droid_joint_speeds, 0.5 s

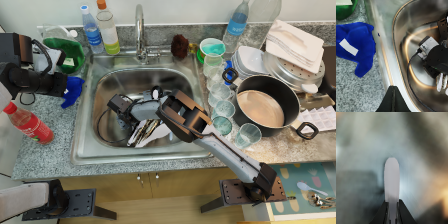R joints 53 161 114 -21 10 23, 366 127 -145, 36 19 -91, 47 -88 0, 9. L joints 0 73 63 -46 8 12, 327 285 198, 55 -15 -82, -25 -97 1, 0. Camera -87 5 733, 48 -7 -87, -7 -100 4

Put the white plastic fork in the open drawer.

[0.03, -0.03, 0.08, -0.14, 0.10, 0.26, 1.00, 0.00, 0.00, 0.00, 0.00, 0.00, 0.00, 1.00]
